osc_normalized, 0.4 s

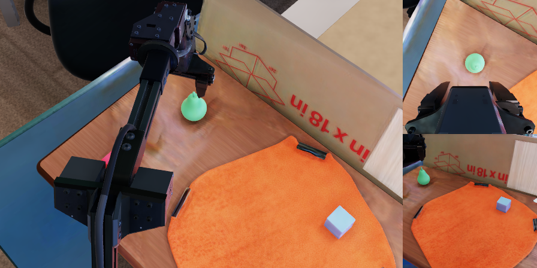R 351 231 108, 10 4 -99, 47 -89 1, 51. Camera -2 -151 818, 37 36 -85, 70 -72 0

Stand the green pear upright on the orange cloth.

[0.083, 0.002, -0.056, 0.004, 0.002, 0.041, -1.00]
